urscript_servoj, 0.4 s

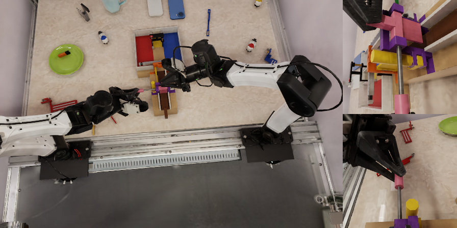R joints 48 95 48 17 -44 -11, 199 -6 142, -9 93 -35, 98 3 -17, 10. L joints -65 71 22 22 -14 54, 185 99 112, 58 -68 -44, -62 -2 -78, 12. Camera -143 -11 912, 28 -2 -96, -8 -100 0
servoj([0.8363, 1.6595, 0.8394, 0.3020, -0.7660, -0.1985]) # right
rq_move(228) # right
servoj([-1.1294, 1.2310, 0.3754, 0.3841, -0.2409, 0.9442]) # left
rq_move(222) # left

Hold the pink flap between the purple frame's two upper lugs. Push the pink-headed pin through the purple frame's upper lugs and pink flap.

rq_move(255) # right
servoj([-1.1493, 1.2617, 0.3763, 0.4264, -0.2641, 0.9249]) # left
rq_move(255) # left
